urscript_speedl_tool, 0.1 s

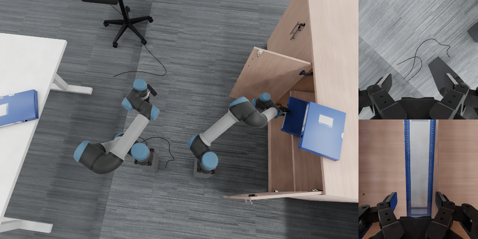R 911 1682 638, 93 0 -36, -1 100 -1, 65. L -238 1431 611, -1 100 -4, 64 -2 -76, 85. Camera 2183, 0 94 33, 100 0 0

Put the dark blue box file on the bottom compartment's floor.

speedl(in_tool([0.000, 0.000, 0.000, 0.05, -0.01, 0.04]), a=5) # right
rq_move(180) # right
speedl(in_tool([0.000, 0.000, 0.000, 0.00, 0.00, 0.00]), a=5) # left
rq_move(0) # left
